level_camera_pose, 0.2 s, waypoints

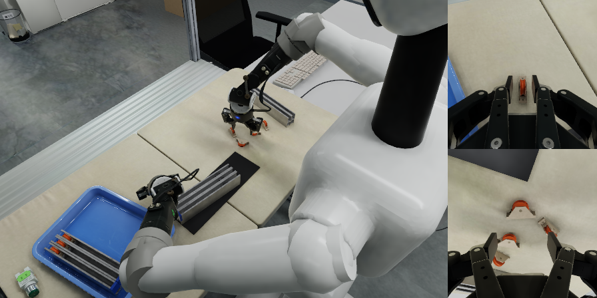R 65 803 808, 8 96 29, -93 -3 37, 66. L -225 829 585, -35 71 61, 87 0 50, 30. Camera 881, 0 75 66, 100 0 0
R516701452508596529407497537066 L444707396465571561587500550030

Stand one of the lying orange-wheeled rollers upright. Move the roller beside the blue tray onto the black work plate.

R516703452510594532406497535065
